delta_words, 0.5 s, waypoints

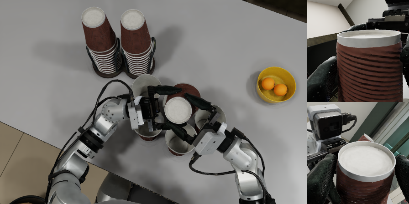R 58 675 219, -81 -8 58, 51 -59 63, 66. L 60 694 233, 91 -40 -10, 15 55 -82, 70. Camera 961, 0 94 33, 100 0 0

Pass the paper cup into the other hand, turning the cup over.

R right 0 close 4 L left 6 down 2 open 8
